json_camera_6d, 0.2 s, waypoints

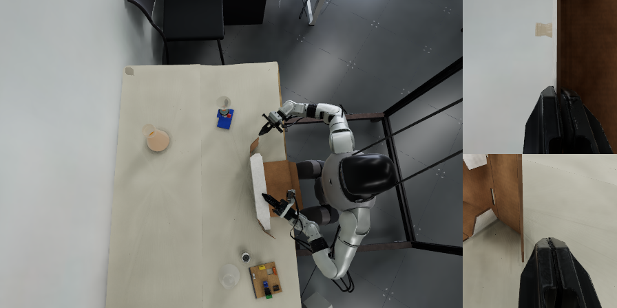R 134 -93 1139, -74 67 5, -65 -74 20, 0. L 132 166 1004, -80 -57 17, 3 25 97, 2. Camera 1143, 0 -25 -97
{"right": {"position": [0.134, -0.093, 1.139], "rotation": [-0.171, -0.109, -0.979, -0.648, -0.736, 0.195], "gripper": 0.000}, "left": {"position": [0.132, 0.166, 1.004], "rotation": [0.594, -0.784, 0.182, 0.030, 0.248, 0.968], "gripper": 0.002}}

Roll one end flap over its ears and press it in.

{"right": {"position": [0.104, -0.065, 1.132], "rotation": [-0.183, -0.094, -0.979, -0.714, -0.672, 0.198], "gripper": 0.000}, "left": {"position": [0.131, 0.168, 1.007], "rotation": [0.590, -0.788, 0.178, 0.047, 0.253, 0.966], "gripper": 0.000}}
